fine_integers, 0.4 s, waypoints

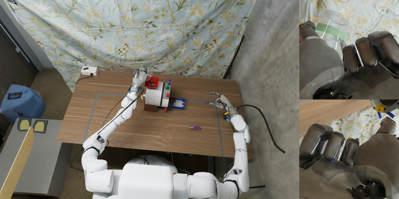R 620 -392 238, 30 81 -50, -94 35 -1, 68, tips -46 -135 236, -42 -217 236, -9 -152 134, 12 -153 130, 32 -157 124. L 778 108 317, 87 27 -42, 49 -26 83, 70, tips -62 130 229, -63 216 229, -23 155 127, -2 156 126, 18 164 119. Camera -106 5 1329, 54 2 -84, 6 -100 1
62033,-39165,23820,-12493,17894,7106,6783,-4641,-13451,23559,-4182,-21684,23614,-942,-15173,13386,1195,-15325,12962,3188,-15662,12366,77785,10824,31723,17215,15601,13521,7049,-6215,13019,22852,-6347,21604,22938,-2304,15537,12746,-200,15624,12592,1842,16417,11945

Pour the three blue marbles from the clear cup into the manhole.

62031,-39172,23816,-12475,17897,7118,7033,-4629,-13484,23561,-4160,-21621,23619,-939,-15167,13393,1195,-15325,12962,3188,-15662,12366,78656,12561,30617,16888,17396,9829,6959,-6223,13008,22851,-6357,21630,22934,-2301,15529,12757,-200,15624,12592,1843,16417,11945
